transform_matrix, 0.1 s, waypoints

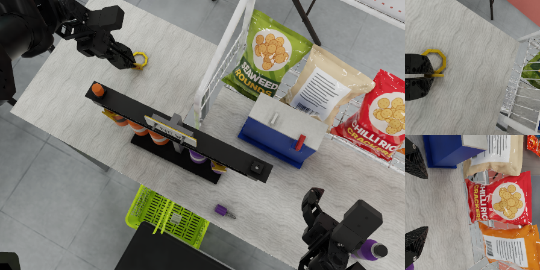R 416 -204 139, 69 -13 -71, -18 -98 0, 80. L 524 405 44, 17 -47 -87, -94 -35 0, 4. Camera 208 27 975, 23 12 -96, 46 -89 0
right matrix: 0.698 -0.183 0.692 0.416 -0.127 -0.983 -0.132 -0.204 0.704 0.005 -0.710 0.139; gripper: 0.080
left matrix: 0.300 -0.938 0.171 0.524 -0.812 -0.346 -0.470 0.405 0.500 0.003 -0.866 0.044; gripper: 0.004

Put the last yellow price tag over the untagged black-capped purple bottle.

right matrix: 0.696 -0.181 0.695 0.416 -0.126 -0.983 -0.130 -0.203 0.707 0.003 -0.707 0.139
left matrix: 0.306 -0.937 0.170 0.524 -0.813 -0.350 -0.466 0.405 0.496 0.005 -0.868 0.074; gripper: 0.000
